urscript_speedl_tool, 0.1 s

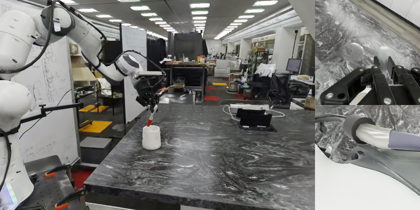R -18 288 961, 39 61 -69, -83 -8 -55, 19. Camera 514, 0 27 96, 100 0 0

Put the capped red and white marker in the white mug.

speedl(in_tool([-0.017, 0.005, -0.020, -0.02, 0.11, -0.02]), a=5)
rq_move(255)
